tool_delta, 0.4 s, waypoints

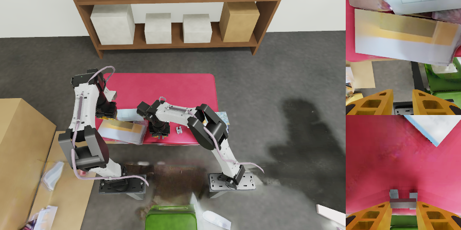R -72 885 386, 1 100 -1, 100 -1 2, 24. L -292 730 406, 1 100 -1, 100 -1 -7, 17. Camera 910, -1 87 49, 100 1 0

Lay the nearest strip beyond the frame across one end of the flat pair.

R499500502499500500491 L500500500500500500499
